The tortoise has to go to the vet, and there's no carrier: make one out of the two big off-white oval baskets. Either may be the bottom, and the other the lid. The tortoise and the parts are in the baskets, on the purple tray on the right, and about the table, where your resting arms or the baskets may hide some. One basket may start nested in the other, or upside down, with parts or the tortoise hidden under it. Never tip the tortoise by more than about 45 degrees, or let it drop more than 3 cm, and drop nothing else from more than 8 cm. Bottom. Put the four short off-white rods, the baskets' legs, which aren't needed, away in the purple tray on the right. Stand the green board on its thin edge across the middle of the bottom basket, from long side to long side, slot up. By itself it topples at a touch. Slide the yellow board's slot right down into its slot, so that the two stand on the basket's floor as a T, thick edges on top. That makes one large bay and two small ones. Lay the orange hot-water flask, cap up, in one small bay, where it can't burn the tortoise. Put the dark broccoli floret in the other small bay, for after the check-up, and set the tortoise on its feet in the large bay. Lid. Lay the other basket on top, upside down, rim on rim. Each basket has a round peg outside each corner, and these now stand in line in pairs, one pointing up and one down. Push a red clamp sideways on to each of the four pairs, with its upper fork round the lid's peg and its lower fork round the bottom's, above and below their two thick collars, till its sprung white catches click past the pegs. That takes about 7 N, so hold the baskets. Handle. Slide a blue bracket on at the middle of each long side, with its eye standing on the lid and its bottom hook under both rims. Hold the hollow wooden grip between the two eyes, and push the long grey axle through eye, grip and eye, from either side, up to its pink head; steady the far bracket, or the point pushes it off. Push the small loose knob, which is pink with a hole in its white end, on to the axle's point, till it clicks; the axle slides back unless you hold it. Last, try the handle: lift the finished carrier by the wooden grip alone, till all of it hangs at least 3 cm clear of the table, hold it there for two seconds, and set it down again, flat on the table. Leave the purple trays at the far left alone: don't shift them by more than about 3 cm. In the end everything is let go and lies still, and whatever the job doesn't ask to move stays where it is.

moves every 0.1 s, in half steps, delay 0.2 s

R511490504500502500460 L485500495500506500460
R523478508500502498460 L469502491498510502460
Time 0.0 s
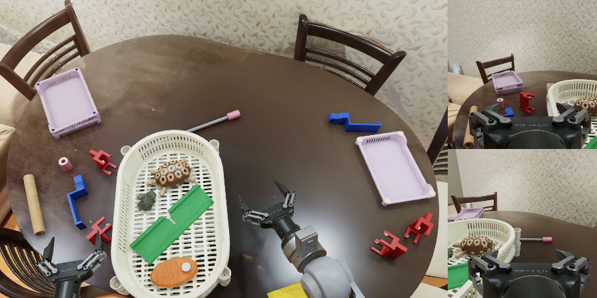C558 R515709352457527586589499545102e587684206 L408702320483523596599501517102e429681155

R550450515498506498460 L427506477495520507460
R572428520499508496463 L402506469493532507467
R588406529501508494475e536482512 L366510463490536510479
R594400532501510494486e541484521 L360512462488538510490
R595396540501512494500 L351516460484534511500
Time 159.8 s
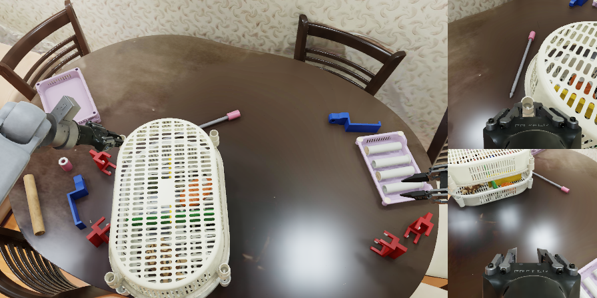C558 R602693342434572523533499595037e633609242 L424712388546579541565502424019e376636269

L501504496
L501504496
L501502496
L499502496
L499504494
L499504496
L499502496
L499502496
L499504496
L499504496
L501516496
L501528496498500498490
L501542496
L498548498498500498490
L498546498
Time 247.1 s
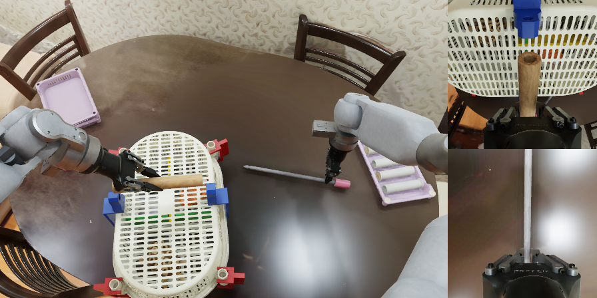C558 R576752376498599486520514597012e602627316 L458690342563577506491500600028e366623257

hold
hold
hold
R500500502500500500534
R500500502500500500534
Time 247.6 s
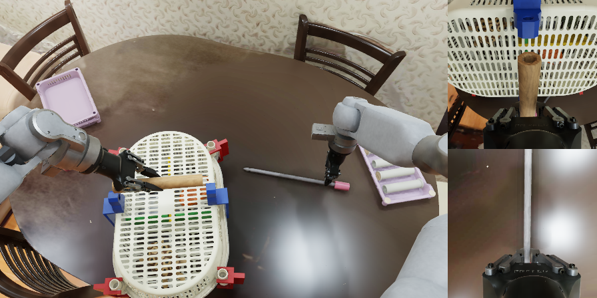C558 R577755376498599486520514597012e601629317 L458690342563577506491500600028e366623257

R500500500500500500529
R500500498500500500511
hold
hold
hold
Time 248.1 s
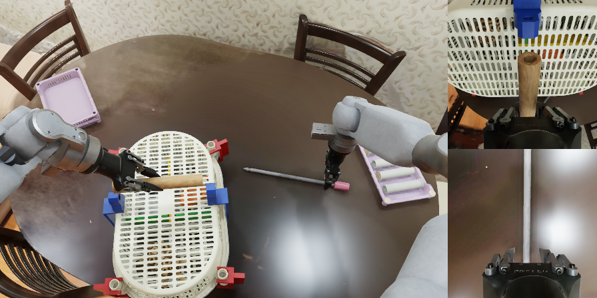C558 R576754376498599486520514597045e602629316 L458690342563577506491500600028e366623257

hold
R506498499503500509500
R511496498506502515500
R521496494510504524500
R520496491513502533500
R528496491515504533500
R528496493515504533500
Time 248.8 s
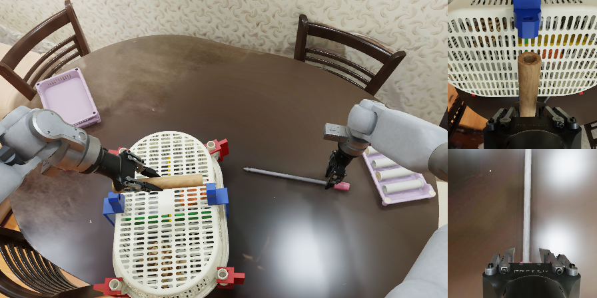C558 R578753376480598493518511598045e608629310 L458690342563577506491500600028e366623257

R524498490513504531500
R530502493511504528500
R527504495512502526500
R529508495510504524500
R527510495510504524500
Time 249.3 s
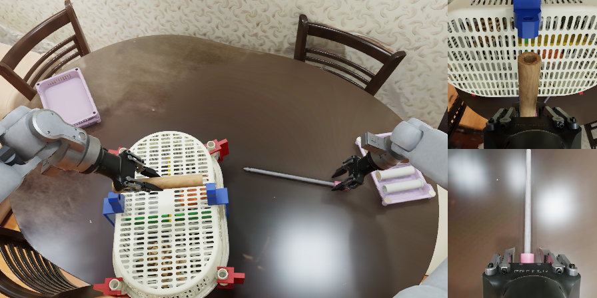C558 R582752375452588506518503598045e616631300 L458690342563577506491500600028e366623257

R530512493508502522500
R523516494504502513500
R513518496503502507500
R502510498
R502506498
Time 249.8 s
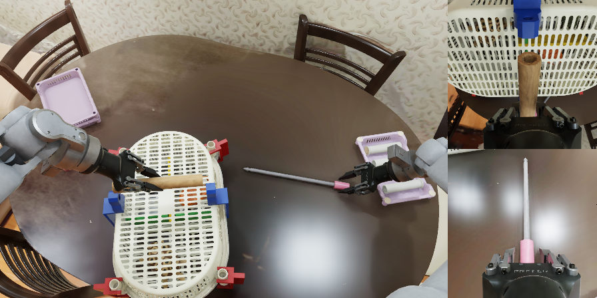C558 R586754374438578513520500598045e617635299 L458690342563577506491500600028e366623257

hold
hold
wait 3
R500502498500500500460
R500502498500500500460
R500500500500500500466
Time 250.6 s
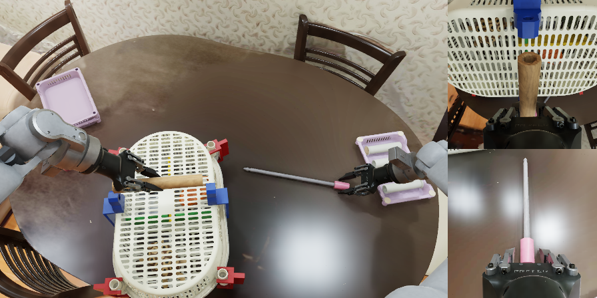C558 R587755374438578513520500598034e616636299 L458690342563577506491500600028e366623257

R500500500500500500477
R500500500500500500477
R500500500500500500477
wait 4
R500486500
R500472500
R500438500
R498412500502498500490
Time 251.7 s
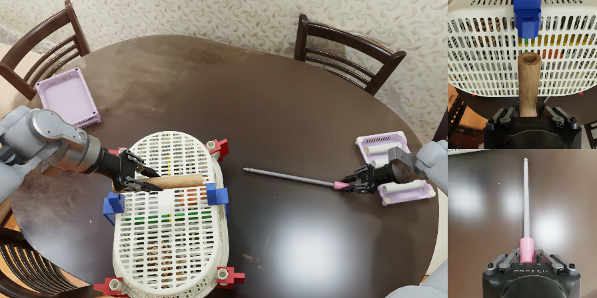C558 R587753373438578513520500598024e618634297 L458690342563577506491500600028e366623257

R490386490508490501490
R480376476514482502490
R470372462518478503490
R463376453520478503490
R456390448519478505490
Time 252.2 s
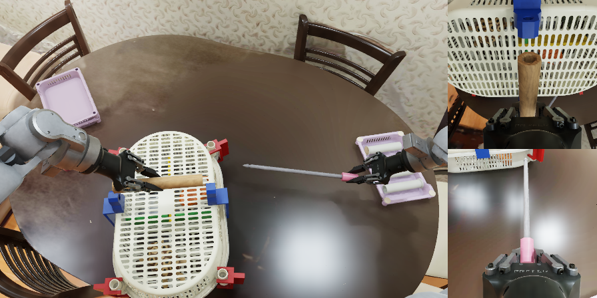C558 R585727368438578511509493599024e627623283 L458690342563577506491500600028e366623257

R455402446520478503490
R457424454520482503490
R460440463518486503490
R472464473512490502490e506482466
R480474484508494501490e503482480
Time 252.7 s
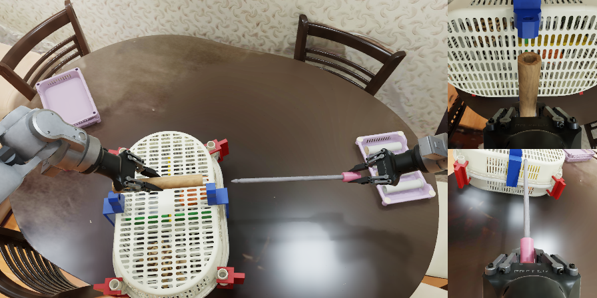C558 R576706356434574512492477597024e633618264 L458690342563577506491500600028e366623257

R492490488
R499496496
hold
hold
hold
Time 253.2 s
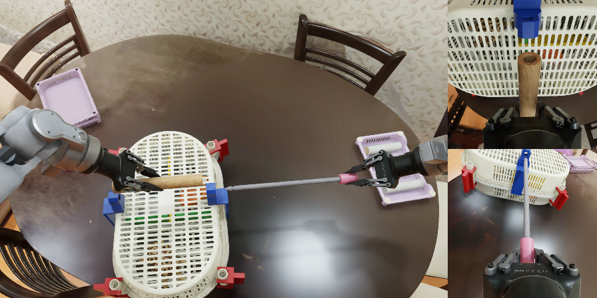C558 R573703354433573513489474596024e633616260 L458690342563577506491500600028e366623257

L498512500499500504490
L496522499500500510490
R496500499 L498528500501500508490
R492498499 L502524498499502504490
R486498498 L504522499
R482498499 L508518499
R480496499 L506518501501500496490
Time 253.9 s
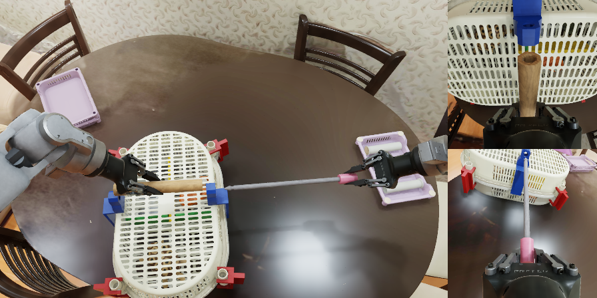C558 R572703354434574513490474596024e633616260 L458696342559581505491500600028e366624258

R480496499 L504520501502500490490
R480498499 L500526502501498492490
R478498498 L497526504501498494490
R478498498 L502522502
R476498498 L498520502
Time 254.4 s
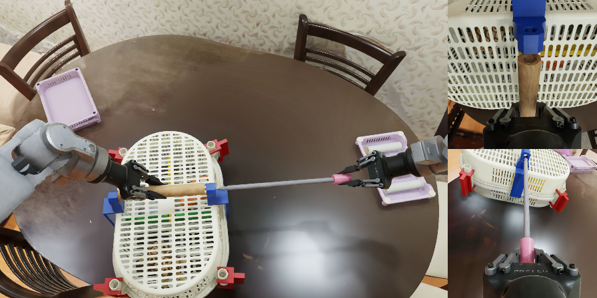C558 R568702353434574513490474596024e633616260 L459701342563577506492500600028e366627258

R480498499 L500510502
R484498499 L500504500
R490498500
R494498501
R496498501
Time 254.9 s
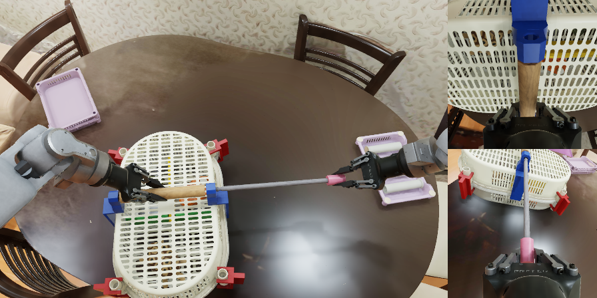C558 R564702353434574513490474596024e633616260 L459704342563577506491500600028e367629258

R496498501
R496498501
R496498501
hold
hold
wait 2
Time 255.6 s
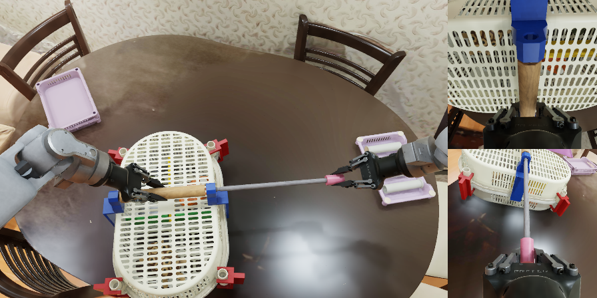C558 R564702353434574513490474596024e633616261 L459704342563577506491500600028e366629258

R496500499
R490500498 L498500500
R482498499
R476498498
R470498497
R470500495
R460500495
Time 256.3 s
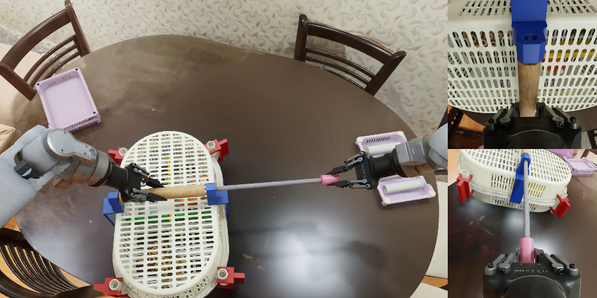C558 R559702352434574513490474596024e633616261 L459704342563577506491499600028e366629258

R452500494
R439498492
R434498493
R430496492
R430496492
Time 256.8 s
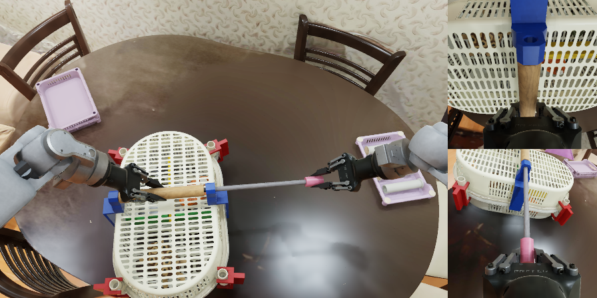C558 R547702351434574513490474596024e633617264 L458704342563577506491499600028e366629258

R430496492
R430498492
R430498492
R431496490
R433496491
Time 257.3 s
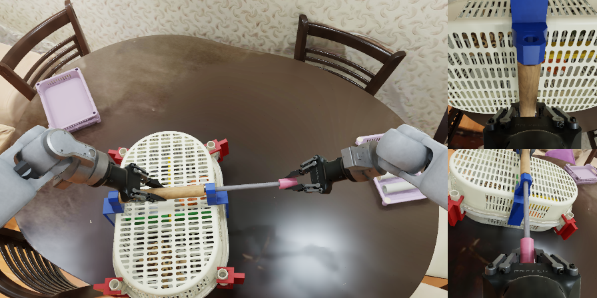C558 R532703350434574513490474596024e631619270 L458704342563577506491500600028e366629258

R432496492
R438496494
R444496493
R458498495
R468498495
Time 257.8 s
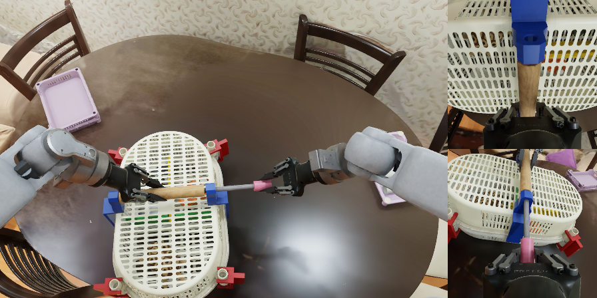C558 R515702348434574513490474596024e629622280 L458704342563577506491500600028e366629258

R474498496
R474498496
R474498498
R476498498e493518515
R478498496e494516511
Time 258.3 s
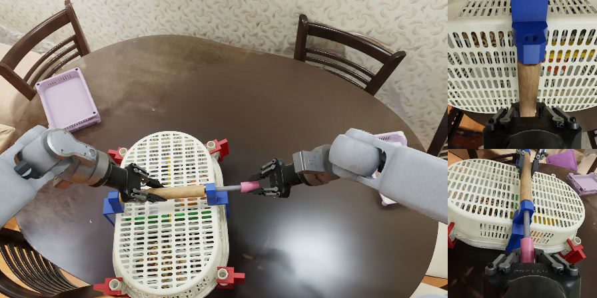C558 R508702348434574513490474596024e627623284 L459704342563577506491500600028e366629258

R480500497
R488500498
R496500497
hold
hold
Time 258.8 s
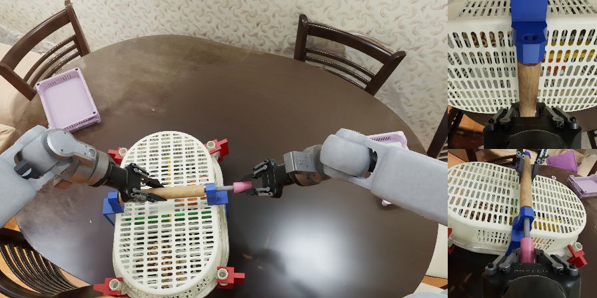C558 R505702347434574513490474596024e625625286 L459704342563577506491500600028e366629258

L500500500500500500520
L500500500500500500520
L500500500500500500517
L500500502500500500505
hold
hold
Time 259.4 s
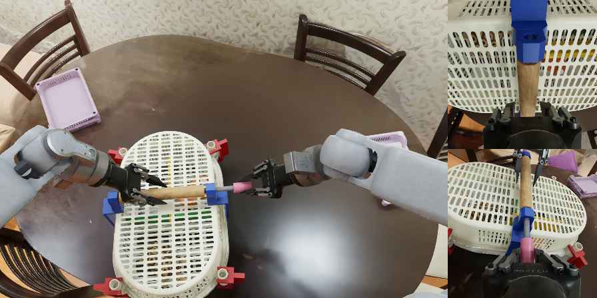C558 R505702347434574513490474596024e625625286 L459704342564577506491500600046e366628258

hold
L488490500
L480480499
L462456500
L452440498
L443424500502496498500
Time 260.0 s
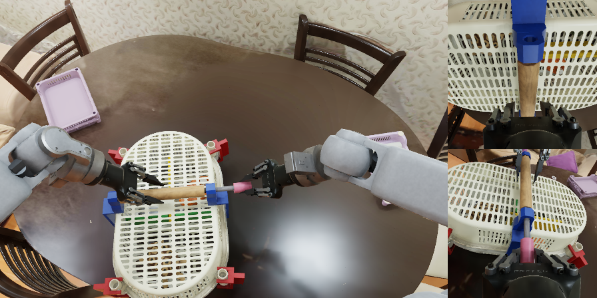C558 R505702347434574513490474596024e626625286 L456701341564577505492500600046e365627256

L441418498503494496500
L448426497503490494500
L458440495503488492500
L453464490504484489500
L443478488504480487500
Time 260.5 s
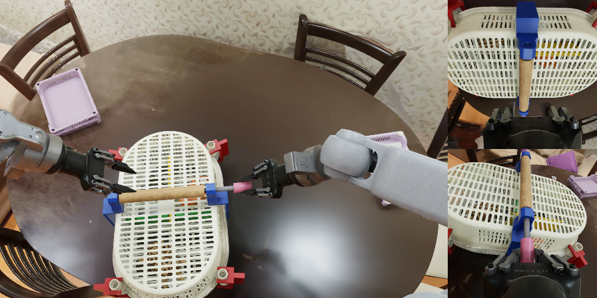C558 R505702347434574513490474596024e626625286 L442681340567574511485499599046e360622244

L435510487505478485500
L435530487505478485500
L432564484503478484500
L434584485505478485500
L442604484502480488500
